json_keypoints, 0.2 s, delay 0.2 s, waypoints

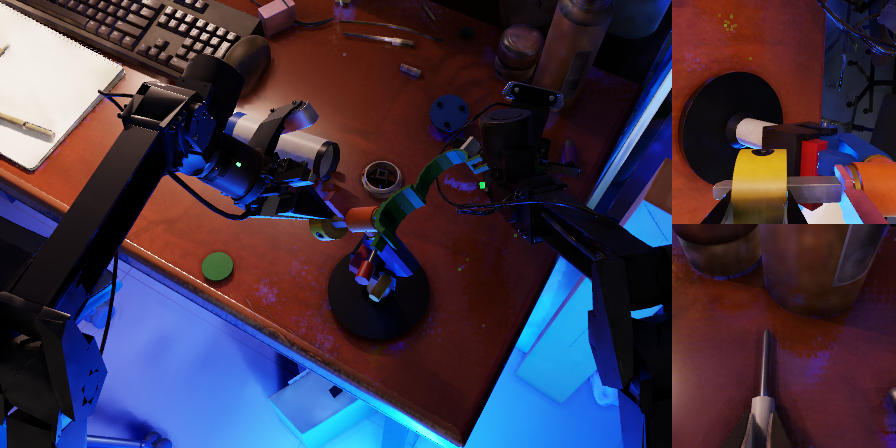R 615 -229 12, 78 -26 -57, -31 -95 1, 10. L 415 49 151, -7 -73 -68, -33 -63 70, 24. Camera 2 -4 879, 48 4 -88, 2 -100 -3
{"right": {"points": [521.2, -197.9, 80.3, 619.9, -214.2, 12.2, 610.6, -243.1, 12.4]}, "left": {"points": [422.8, 136.4, 232.9, 407.7, 35.2, 166.5, 422.1, 62.8, 135.6]}}

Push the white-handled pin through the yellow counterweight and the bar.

{"right": {"points": [504.6, -201.9, 115.0, 601.3, -223.9, 46.7, 595.1, -242.9, 47.0]}, "left": {"points": [423.5, 137.0, 232.5, 411.8, 43.1, 158.0, 418.4, 55.7, 143.8]}}
